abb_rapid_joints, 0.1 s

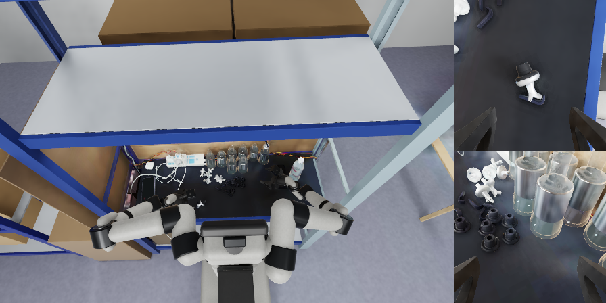R joints -17 64 -47 -92 36 -25 -32, 444 -181 121, 46 80 -38, 88 -47 8, 78. L joints -4 97 -38 -129 18 -4 -28, 305 218 113, 21 -59 -78, -98 -18 -12, 58. Camera -182 6 1332, 55 1 -84, -2 -100 -3
T_ROB_R: MoveAbsJ [-16.8,64.3,-46.7,-91.6,36.3,-24.6,-32.4], vmax, fine, tool0;
T_ROB_R: g_MoveTo 77.5;
T_ROB_L: MoveAbsJ [-3.9,96.9,-37.8,-129.1,18.0,-3.7,-27.8], vmax, fine, tool0;
T_ROB_L: g_MoveTo 57.5;

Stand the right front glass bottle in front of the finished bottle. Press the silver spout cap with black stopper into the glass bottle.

T_ROB_R: MoveAbsJ [-14.6,60.1,-43.9,-87.3,37.7,-27.9,-34.6], vmax, fine, tool0;
T_ROB_R: g_MoveTo 77.1;
T_ROB_L: MoveAbsJ [-2.7,95.8,-39.1,-128.2,21.8,-2.5,-24.5], vmax, fine, tool0;
T_ROB_L: g_MoveTo 58.4;
